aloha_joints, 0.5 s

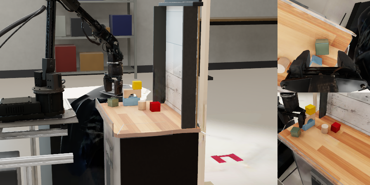R joints 32 7 35 3 48 5, 230 139 61, 1 1 -100, -40 92 1, 55. Camera -47 -1340 357, 24 95 -20, 97 -24 -1
[0.564, 0.114, 0.607, 0.056, 0.846, 0.094, 0.98]

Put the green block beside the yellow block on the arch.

[0.551, 0.138, 0.619, 0.059, 0.819, 0.058, 1.00]
